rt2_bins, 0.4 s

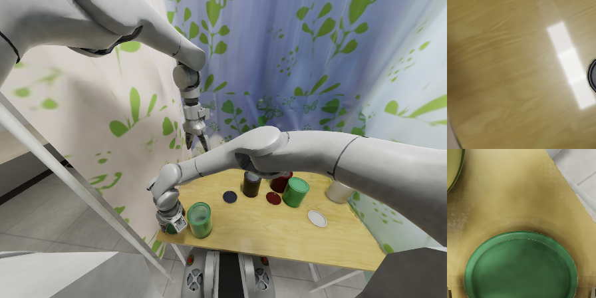R 198 270 31, 18 18 -97, -72 70 0, 94. L 417 149 304, 0 0 -100, -50 -87 0, 119. Base. Camera -114 26 696, 81 -1 -58, -1 -100 0

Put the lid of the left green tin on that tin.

0 126 130 125 129 129 127 51 128 128 128 128 128 128 2 128 128 128
